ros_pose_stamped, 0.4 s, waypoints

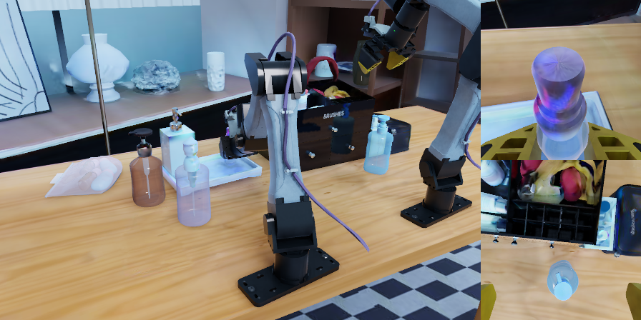R 277 -279 304, 49 -2 -87, 0 -100 2, 93. L 492 74 59, 88 -16 -44, -18 -98 0, 25. Camera -445 618 503, 78 -48 -41, -53 -85 0
right_pose: {position: {x: 0.2774, y: -0.2791, z: 0.3044}, orientation: {x: 0.968, y: 0.003, z: 0.252, w: 0.010}}
right_gripper: {position: 0.0930}
left_pose: {position: {x: 0.4918, y: 0.0743, z: 0.0594}, orientation: {x: 0.846, y: -0.075, z: 0.527, w: 0.045}}
left_gripper: {position: 0.0248}

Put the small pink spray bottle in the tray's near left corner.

right_pose: {position: {x: 0.2774, y: -0.2791, z: 0.3045}, orientation: {x: 0.968, y: 0.003, z: 0.252, w: 0.010}}
left_pose: {position: {x: 0.4959, y: 0.0735, z: 0.0870}, orientation: {x: 0.842, y: -0.075, z: 0.531, w: 0.047}}
left_gripper: {position: 0.0000}
